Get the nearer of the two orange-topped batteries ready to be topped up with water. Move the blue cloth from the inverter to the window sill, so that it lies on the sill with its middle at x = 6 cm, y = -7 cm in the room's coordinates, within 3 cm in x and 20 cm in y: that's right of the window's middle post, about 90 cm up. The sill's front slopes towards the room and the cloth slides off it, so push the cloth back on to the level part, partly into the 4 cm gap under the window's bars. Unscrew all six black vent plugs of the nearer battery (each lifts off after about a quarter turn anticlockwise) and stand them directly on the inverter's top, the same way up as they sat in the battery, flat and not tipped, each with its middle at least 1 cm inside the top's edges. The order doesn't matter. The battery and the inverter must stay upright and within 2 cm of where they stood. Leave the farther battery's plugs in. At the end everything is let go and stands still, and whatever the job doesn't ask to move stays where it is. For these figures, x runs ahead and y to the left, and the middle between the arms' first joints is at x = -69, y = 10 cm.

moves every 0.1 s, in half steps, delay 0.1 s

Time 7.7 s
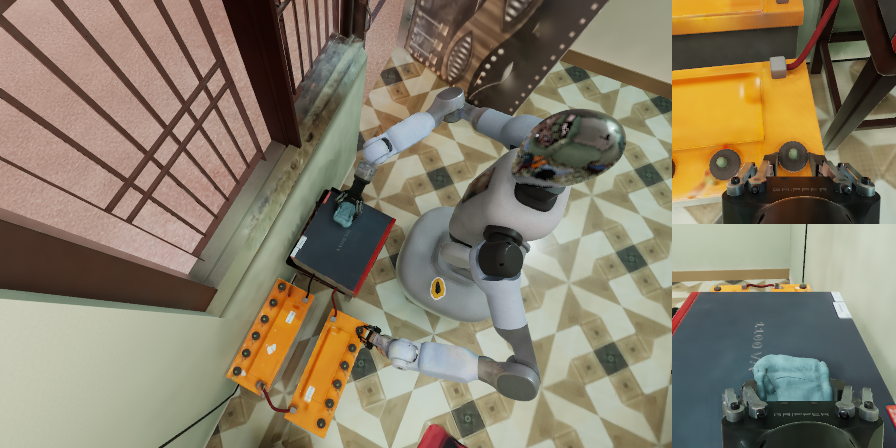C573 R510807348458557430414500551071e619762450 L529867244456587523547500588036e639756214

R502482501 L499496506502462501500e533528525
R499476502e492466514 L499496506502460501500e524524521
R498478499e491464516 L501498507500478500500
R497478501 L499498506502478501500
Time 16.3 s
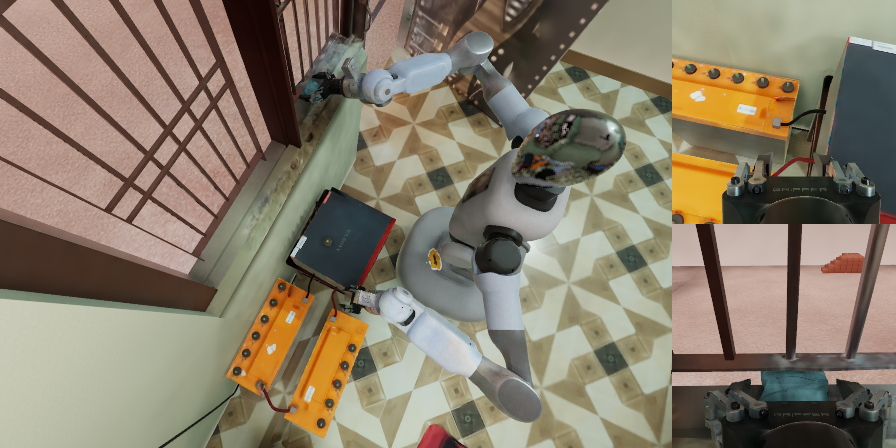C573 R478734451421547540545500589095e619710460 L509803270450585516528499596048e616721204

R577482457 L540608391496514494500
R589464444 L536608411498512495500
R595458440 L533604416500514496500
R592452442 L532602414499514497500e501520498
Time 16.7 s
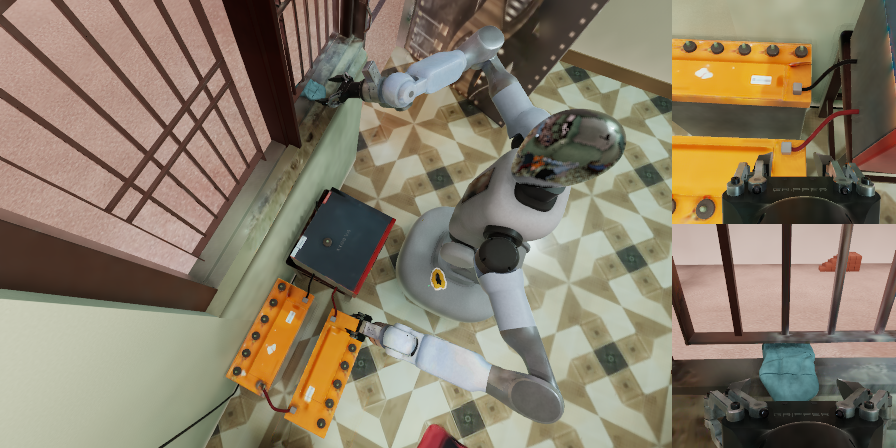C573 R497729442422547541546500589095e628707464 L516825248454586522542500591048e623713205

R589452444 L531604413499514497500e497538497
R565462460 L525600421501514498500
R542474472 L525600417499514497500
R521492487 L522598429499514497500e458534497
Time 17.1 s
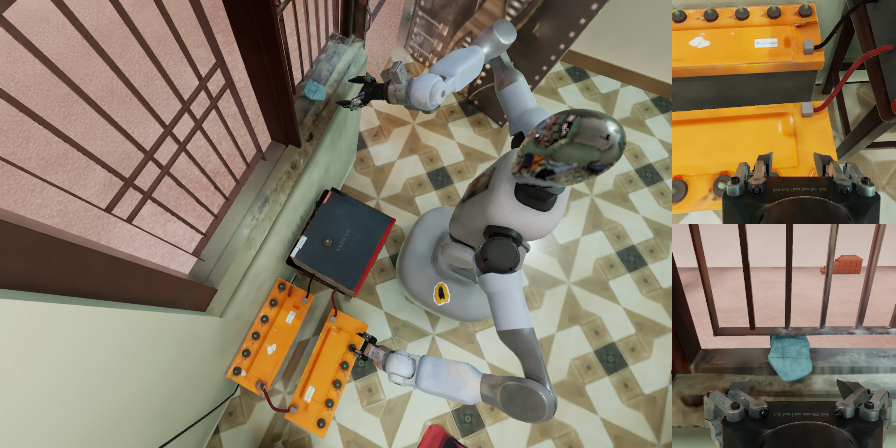C573 R511721434421547540545500589095e634703466 L522844233457586527553500585048e620718205

R507496494e515466496 L519596436499510497500e452540499
Re518458494 L503572468
R503500503 L497552492
R501504503 L496524505
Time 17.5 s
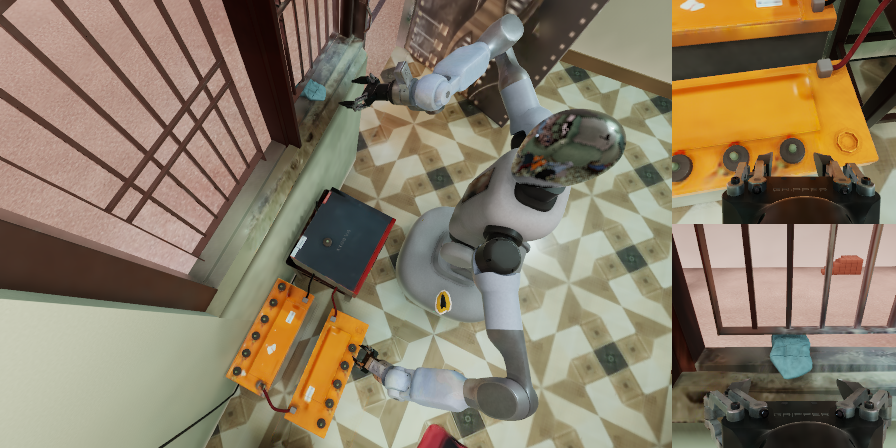C573 R512720433421546540545500589095e636699465 L524859224459587528556500583048e612722204

R502504501 L498508504
hold
hold
L498500504
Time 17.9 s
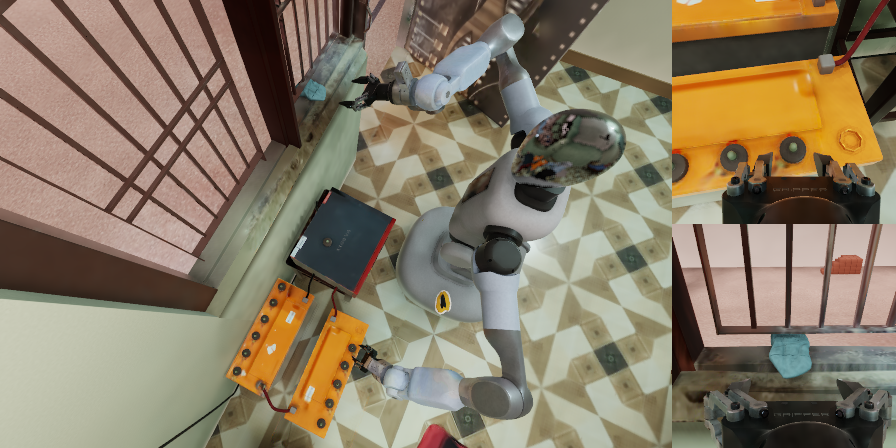C573 R512721433421546540545500589095e636699465 L523861224459587528556500583048e610723205

L498500504
hold
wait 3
L497506503
L494512504
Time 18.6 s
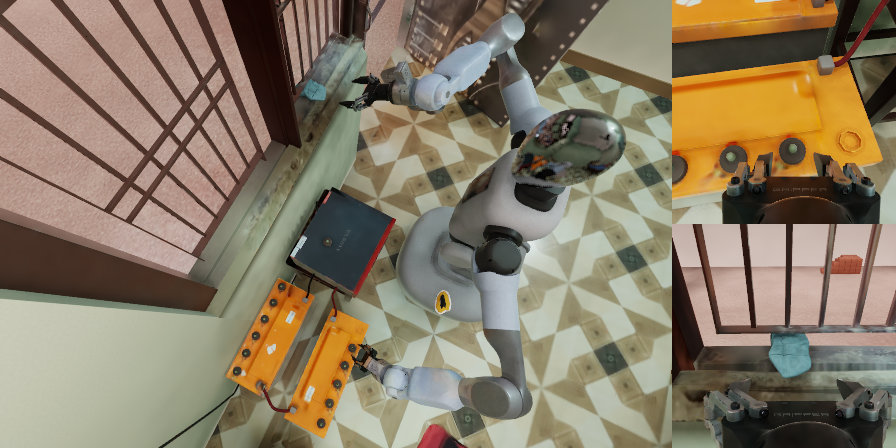C573 R512721433421546540545500589095e636698465 L523861225459587528556500583048e609724205

L494516504
L495516502
L495516502
L494516504
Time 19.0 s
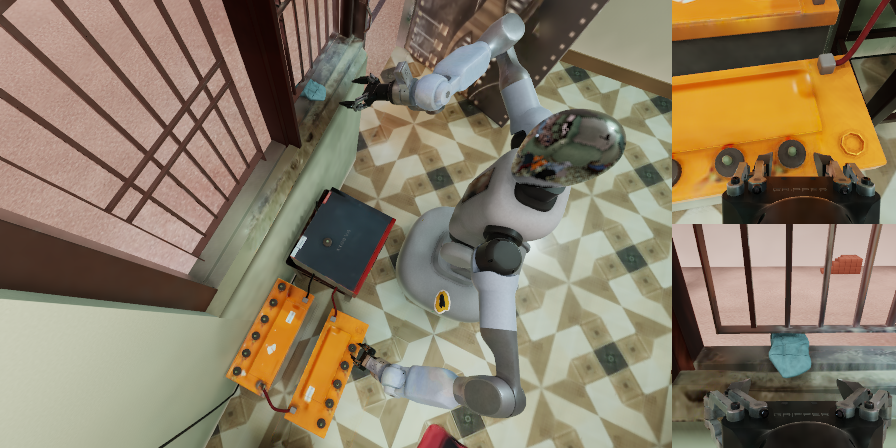C573 R512721433421546540545500589095e636698465 L522864226459587529557500582048e605725205

L494516504
L495516502
L497508501500500500485
L501502498498500499485
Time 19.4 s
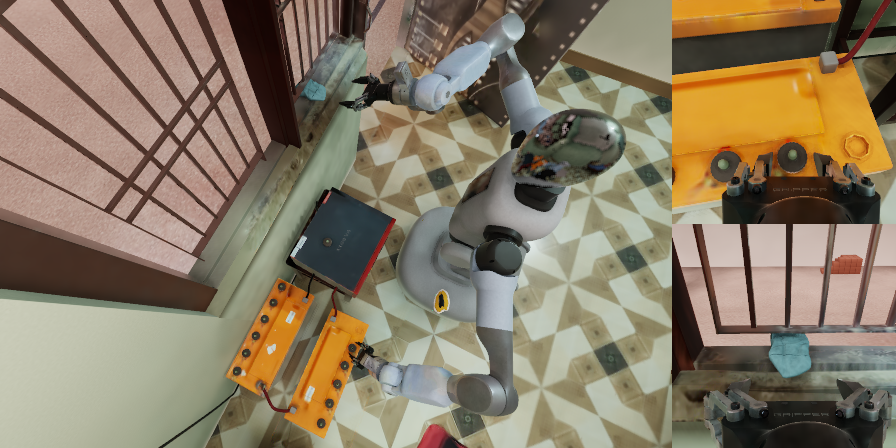C573 R512721433421546540545500589095e636698465 L521867227459587529557500582046e602726206

L501500498500500500489
hold
hold
hold
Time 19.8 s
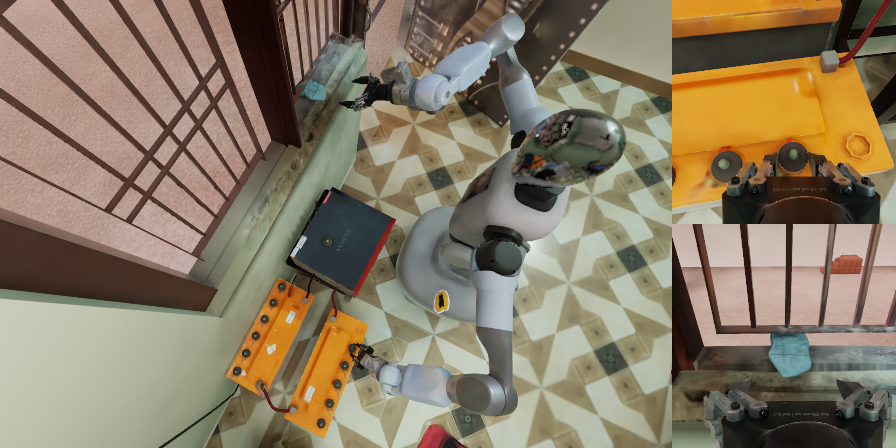C573 R512721433421546540545500589095e636698465 L521867227459587528557500582036e602726206

L502500501500494500500
L501500503500488500500
L502500505500478500500
L502500505500472500500
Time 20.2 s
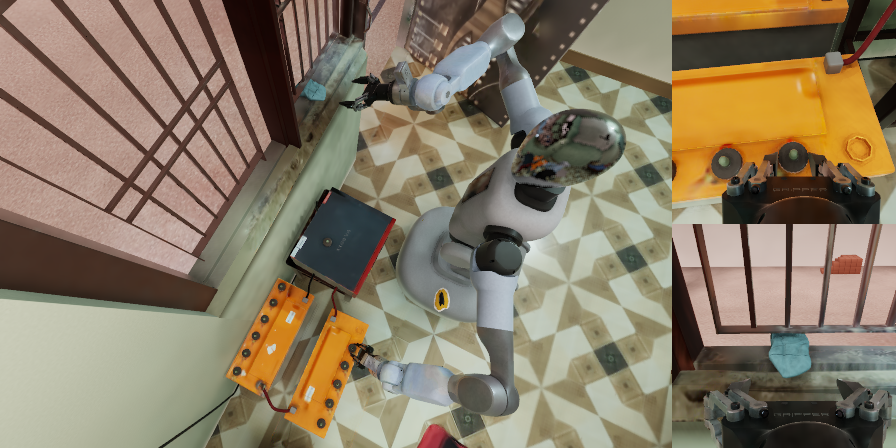C573 R512721433421546540545500589095e636698465 L521867227457587524549500587036e604726205

L502498505500466500500
L502498505500462500500
L501500507502462501500
L499500506502462501500
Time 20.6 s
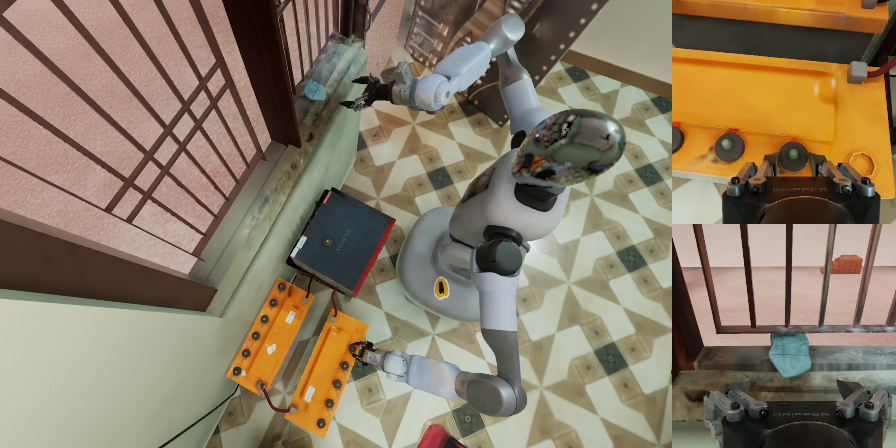C573 R512721433421546540545500589095e636698465 L521867226452587511524501597035e610729205

L499500506502462501500
L499498508502462501500
L499498508502462501500
L497500507500462500500e527546507
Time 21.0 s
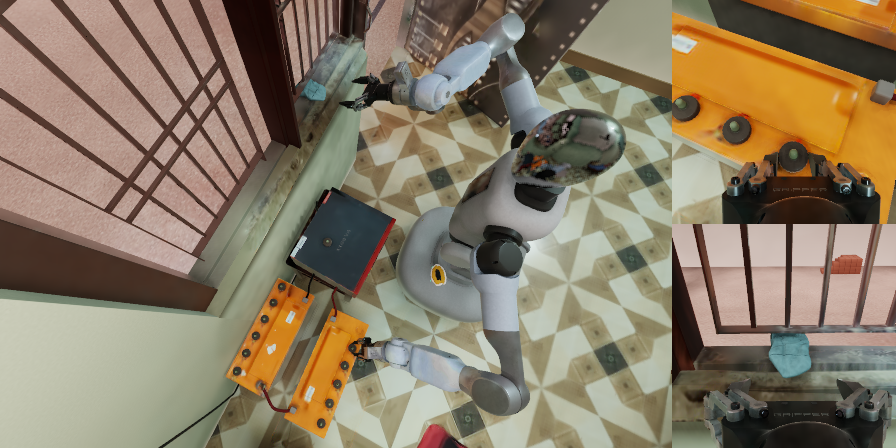C573 R512721433421546540545500589095e636698465 L521867226450587497495500600035e615735205

L498500506500462500500e525550508
L497498507502460501500
L497498507502460501500
L495500507501462503500
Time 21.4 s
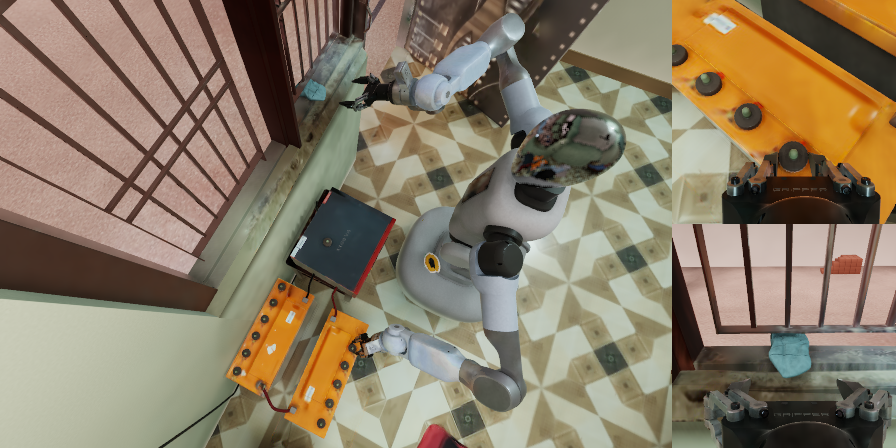C573 R512721433421546540545500589095e636698465 L521867226454587482466501594035e618744207

L496500505501462503500
L496498505502462501500
L495498507502462501500
L496500505501462503500
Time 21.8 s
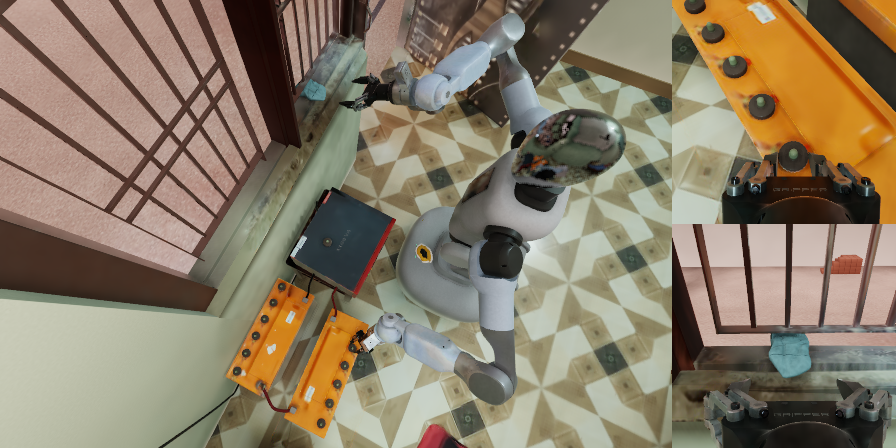C573 R512721433421546540545500589095e636698465 L521866226460587470441501581035e618754210

L497500503501460503500
L500500500500460500500
L497494501500478500500
L497488501
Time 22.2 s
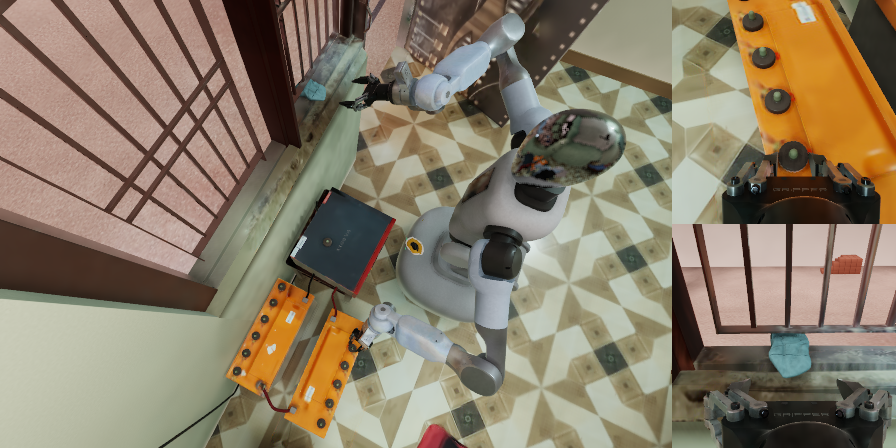C573 R512721433421546540545500589095e636698465 L521866226468587461423501564035e616762214

L500482500
L499478502
L497486501
L499494502
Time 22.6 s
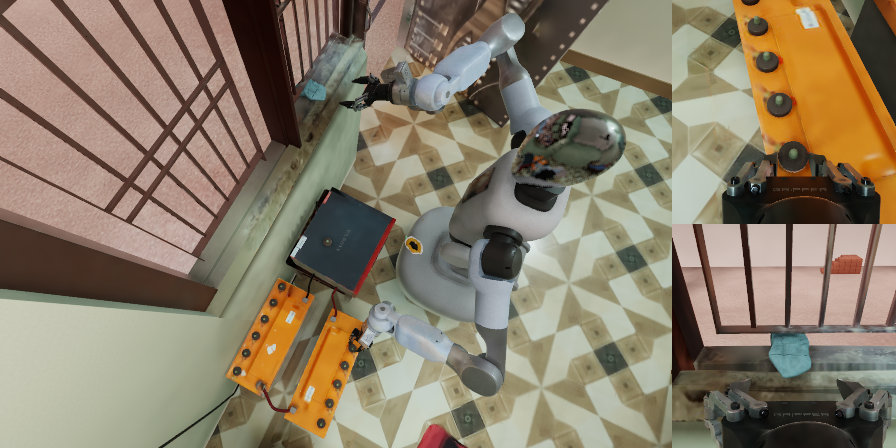C573 R512721433421546540545500589095e636698465 L520863226468586461423500564035e616762214

hold
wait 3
L498484510500504500494
L497468518500506500494
L492436538500512500494
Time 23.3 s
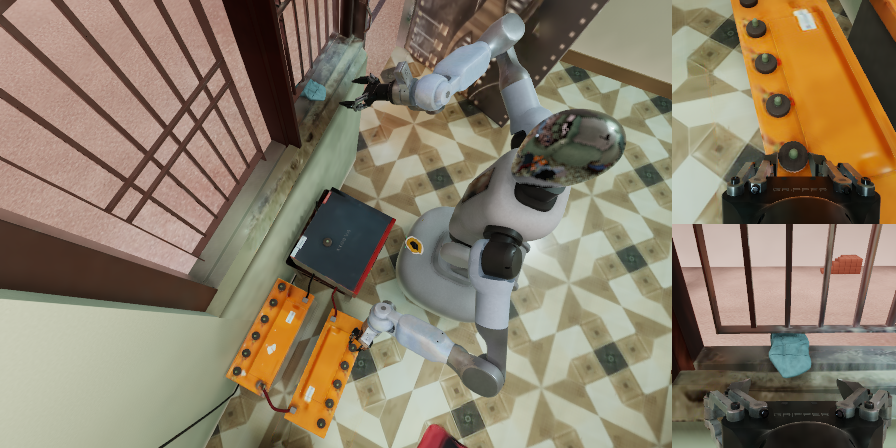C573 R512721433421546540545500589095e636698465 L521861227468587462424500565035e616760213

L492414555500518500504
L488396569501522503500
L490392570501522503500
L489390571501522503500
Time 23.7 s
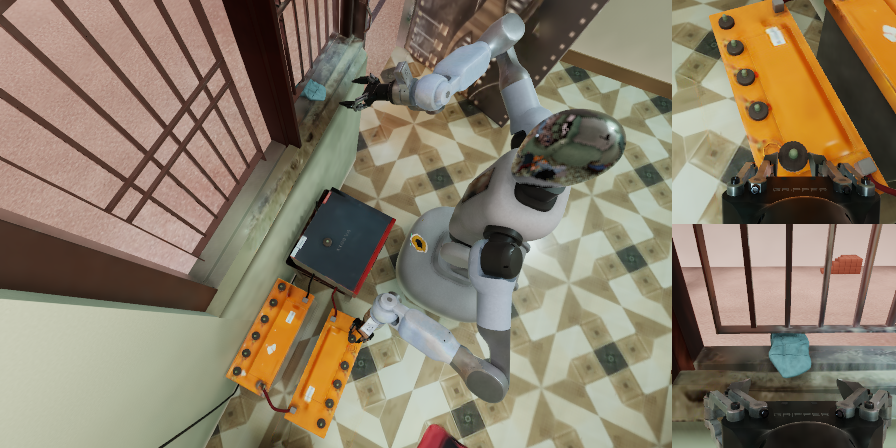C573 R512721433421546540545500589095e636698465 L519841239463587466434501575035e615753210

L487388571501524503500e474452485
L487388571501524503500e468446484
L489388567499524502500
L489392571499522502500
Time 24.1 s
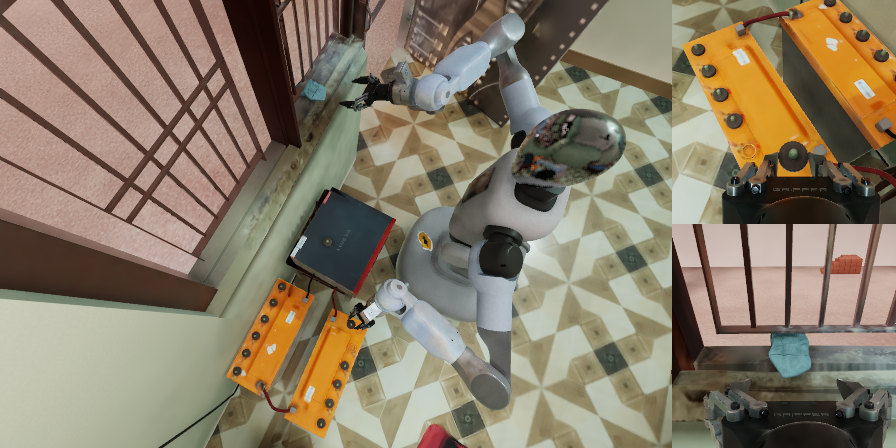C573 R512721433421546540545500589095e636698465 L518819253459587473447501585035e609744208

L485392576501522503500e445458496
L480406594500526504500e420438499
L483426601498528504500
L486458616499528502500
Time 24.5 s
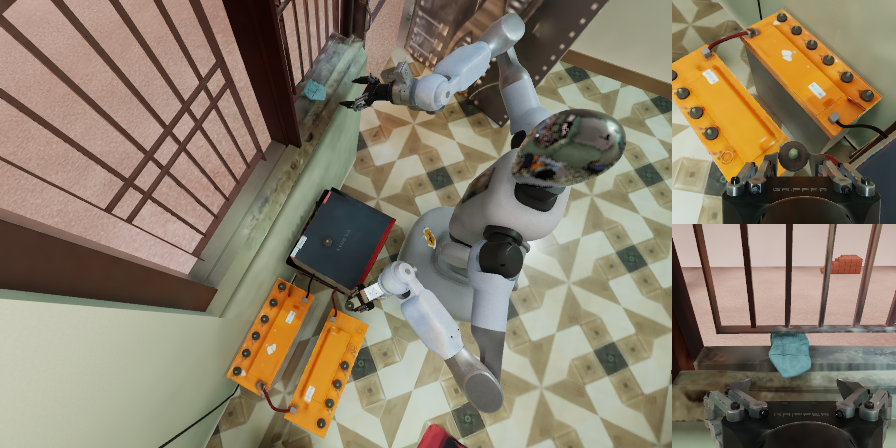C573 R512721433421546540545500589095e636698465 L516802268455587480460500592035e597736208

L481478622499526502500
L486496625498526499500
L483504621497524501500
L482508618497524501500
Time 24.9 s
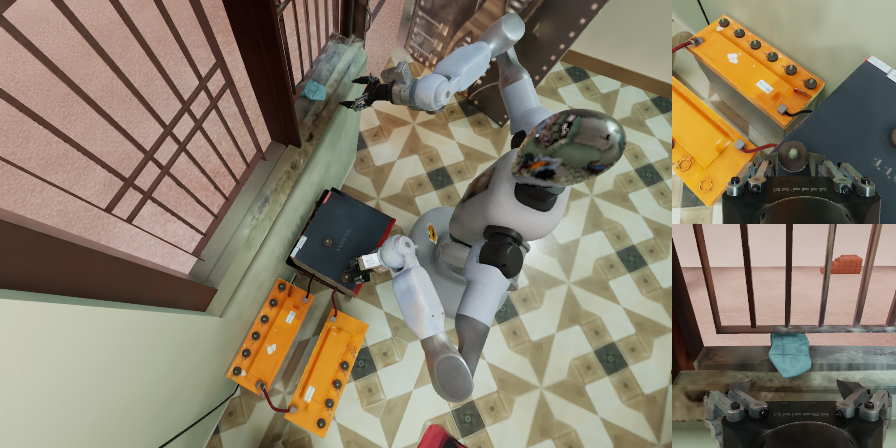C573 R512721433421546540545500589095e636698465 L512798298451587490480499598035e570717219

L485510617498524499500e396430597
L486520594500518500500
L487534571500512500500
L495540533
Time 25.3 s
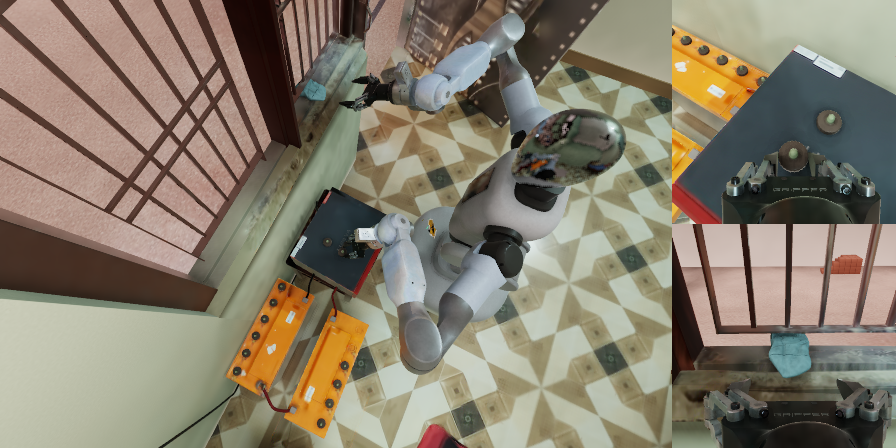C573 R512721433421546540545500589095e636698465 L510801317450587497493500600035e553706234

L497534507
L497520497
L499508497
hold
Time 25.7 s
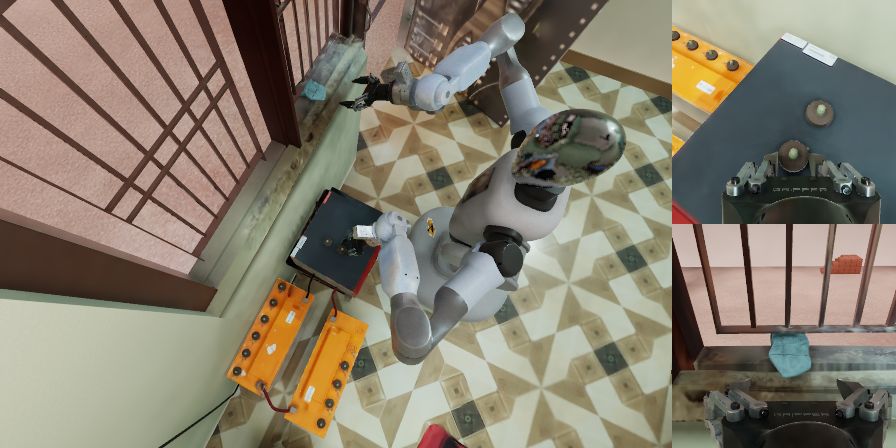C573 R512721433421546540545500589095e636698465 L510806319451587497494500600035e549706239

hold
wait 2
L498500499500500500514
L498500499500500500513
L498500499500500500510
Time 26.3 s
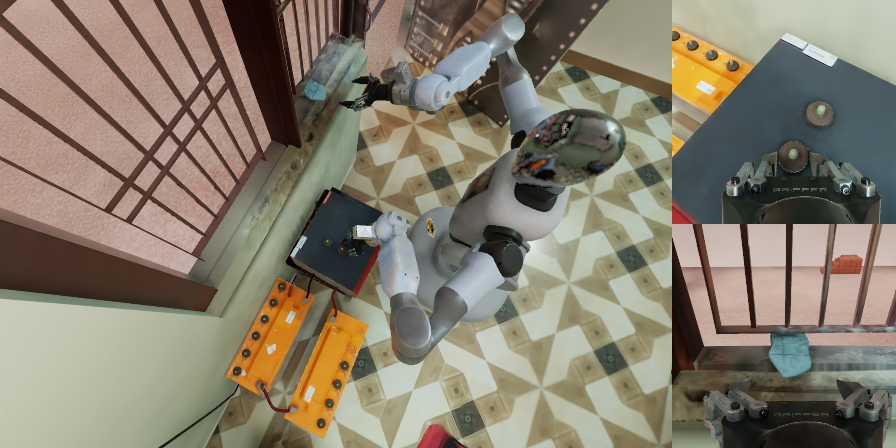C573 R512721433421546540545500589095e636698465 L510806319450587497494500600045e549706239

hold
hold
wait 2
L501482498
L501464498
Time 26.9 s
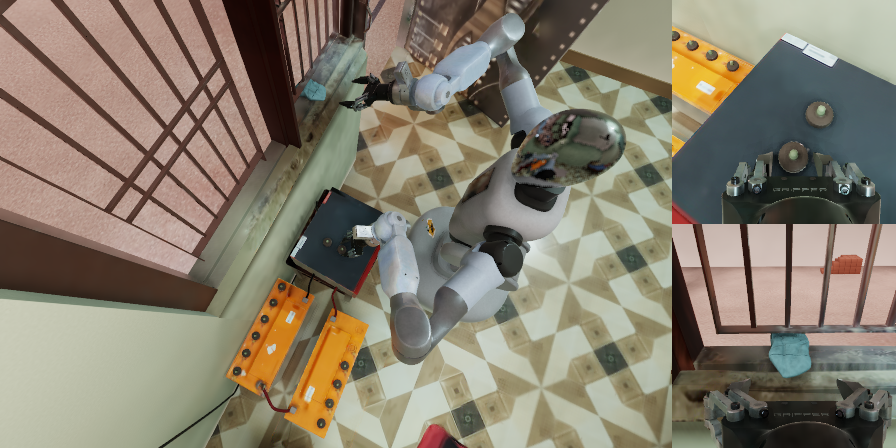C573 R512721433421546540545500589095e636698465 L510806319451587497494500600047e550706238

L500450474501504503500
L500446448501506503500
L505472411502508501500
L503492390502512501500
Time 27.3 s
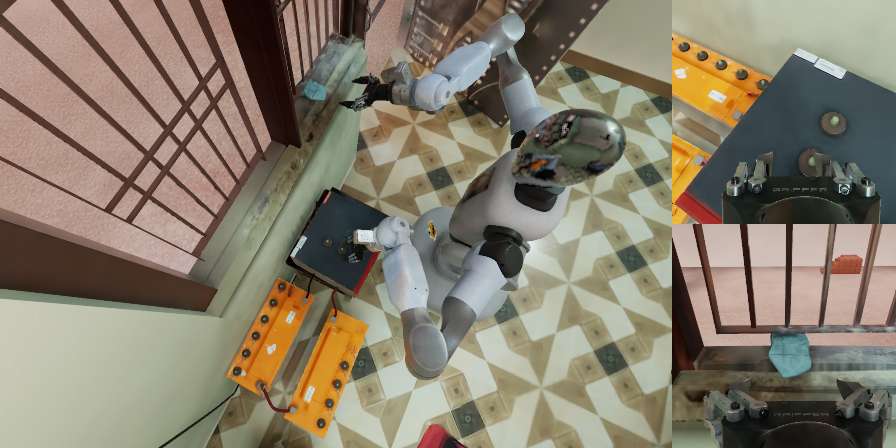C573 R512721433421546540545500589095e636698465 L509797308449586499500501600047e565714224

L512510379502510496500
L507506381503508499500
L504514384504508500500
L504522384504508502500
